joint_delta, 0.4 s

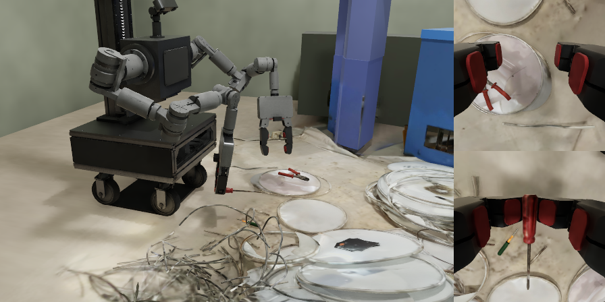R joints 157 -99 9 63 74 -91 47, 330 -100 140, -18 6 -98, -37 92 13, 3. L joints -132 -67 139 -97 -50 92 8, 505 277 222, 13 -25 -96, -88 -47 0, 106. Camera 941 -1677 952, -32 88 -34, 94 34 0

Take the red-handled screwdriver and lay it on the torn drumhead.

R494522525562438559188497 L466457513465446521560500
